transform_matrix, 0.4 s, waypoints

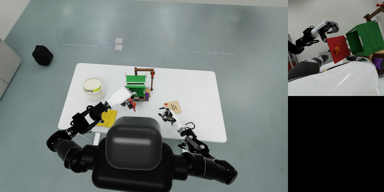R 340 -128 93, 29 89 34, 93 -18 -31, 38, tips -25 132 202, -32 185 214, -39 127 163, -60 130 156, -82 134 150. L 388 46 170, 16 -63 -76, 57 -57 59, 55, tips 28 106 189, 28 193 198, 37 127 148, 58 132 141, 79 136 135. Camera -81 -48 1099, 47 2 -88, 4 -100 -1
right matrix: 0.215 0.933 0.287 0.340 -0.411 -0.180 0.894 -0.128 0.886 -0.311 0.345 0.093; gripper: 0.038; thumb: -0.025 0.132 0.202; index: -0.032 0.185 0.214; middle: -0.039 0.127 0.163; ring: -0.060 0.130 0.156; little: -0.082 0.134 0.150
left matrix: 0.804 0.573 0.158 0.388 0.528 -0.566 -0.633 0.046 -0.273 0.592 -0.758 0.170; gripper: 0.055; thumb: 0.028 0.106 0.189; index: 0.028 0.193 0.198; middle: 0.037 0.127 0.148; ring: 0.058 0.132 0.141; little: 0.079 0.136 0.135

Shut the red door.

right matrix: 0.215 0.934 0.286 0.340 -0.410 -0.179 0.894 -0.128 0.886 -0.310 0.344 0.093; gripper: 0.043; thumb: -0.025 0.133 0.202; index: -0.032 0.184 0.214
left matrix: 0.804 0.573 0.159 0.403 0.527 -0.562 -0.637 0.025 -0.275 0.596 -0.754 0.172; gripper: 0.059
